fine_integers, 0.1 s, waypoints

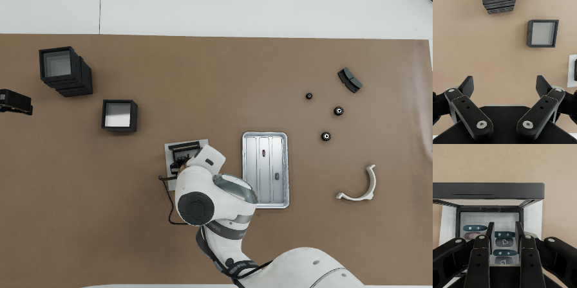R 516 54 28, 39 7 -92, 18 -98 0, 28. L 581 421 315, 3 -1 -100, 0 -100 1, 88. Camera 427 7 886, 15 -3 -99, 0 -100 3
51633,5361,2846,-30257,-2686,-6310,2819,58129,42097,31528,31289,-8,512,8758

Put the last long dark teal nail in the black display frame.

51856,5544,2928,-30210,-2876,-6306,0,58128,42092,31533,31289,-10,513,8760
